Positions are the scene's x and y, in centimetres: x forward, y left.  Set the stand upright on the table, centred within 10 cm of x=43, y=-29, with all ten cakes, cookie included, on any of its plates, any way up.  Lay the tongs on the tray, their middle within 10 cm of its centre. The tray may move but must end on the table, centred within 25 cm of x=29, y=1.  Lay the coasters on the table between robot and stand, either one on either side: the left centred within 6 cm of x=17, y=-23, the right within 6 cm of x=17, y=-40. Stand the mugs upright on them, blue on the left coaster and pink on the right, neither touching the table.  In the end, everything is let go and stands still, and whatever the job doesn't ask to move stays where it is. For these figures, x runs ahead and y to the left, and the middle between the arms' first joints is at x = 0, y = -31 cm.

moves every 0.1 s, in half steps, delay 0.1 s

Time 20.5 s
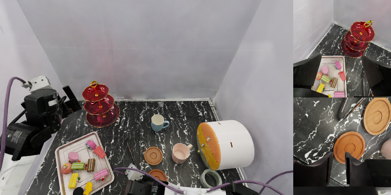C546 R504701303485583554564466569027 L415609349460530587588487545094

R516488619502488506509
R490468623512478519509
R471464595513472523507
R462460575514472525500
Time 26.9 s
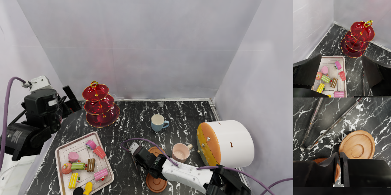C546 R504702329477581554559467574007 L415609349460530587588487545094

R485464511507502510494
R493486504504500505494
hold
R502506499
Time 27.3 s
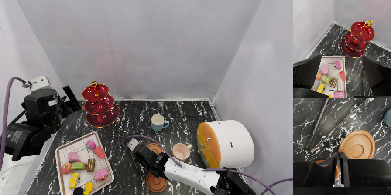C546 R501697331473578557561468572007 L415609349460530587588487545094

R502506499
R502506499
R502506499
R500506500
R502506499
R502506499
R502506499
R502506499
R531516457495506491494
R559524415490514482494
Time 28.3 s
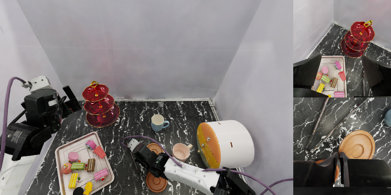C546 R502698330474578557561468572007 L415609349460530587588487545094

R566506377492516481494
R559478358497516484494
R494450374504514492494
R444444394507514496494
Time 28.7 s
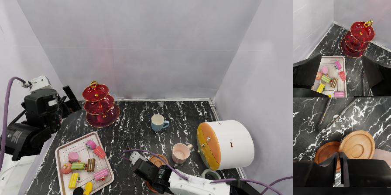C546 R505697310477580555560468573007 L415609349460530587588487545094

R396456421507512496494
R368464445508512498494
R367482464506512498494
R370492473506510500494
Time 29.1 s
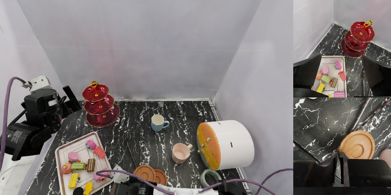C546 R482692296474579555559468574007 L415609349460530587588487545094

R381508482506508506494
R387522487507506515494
R437558494507506508494
R473586500506504506494
